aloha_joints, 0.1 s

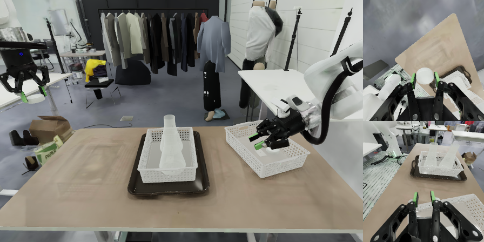R joints -53 11 46 -126 53 104 -138, 492 -272 138, -11 88 -46, 98 18 11, 36. L joints -16 -7 25 -101 2 96 -47, 525 500 321, 1 0 -100, 85 -53 1, 53. Camera -107 -40 553, 88 4 -47, 3 -100 -4
[-0.275, -0.116, 0.428, -1.760, 0.039, 1.674, -0.828, 0.64, -0.922, 0.187, 0.806, -2.199, 0.932, 1.817, -2.415, 0.44]

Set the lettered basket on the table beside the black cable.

[-0.273, -0.111, 0.430, -1.754, 0.038, 1.673, -0.821, 0.15, -0.941, 0.177, 0.778, -2.180, 0.852, 1.796, -2.427, 0.44]
